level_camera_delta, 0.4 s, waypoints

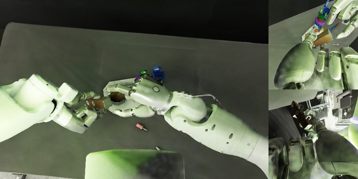R -59 799 200, -87 49 -5, 32 48 -82, 48, tips -55 -62 201, -53 -121 201, -29 -73 101, -9 -77 96, 10 -85 87. L -105 836 206, 77 39 50, 30 47 -83, 26, tips -44 79 195, -45 114 195, -23 80 98, -2 81 92, 15 86 84. Camera 1053, 0 96 28, 100 0 0

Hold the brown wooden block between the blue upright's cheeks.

R477512498500500501493t501497499i502504499m500500500r500500500 L500500500500500500474m500500500
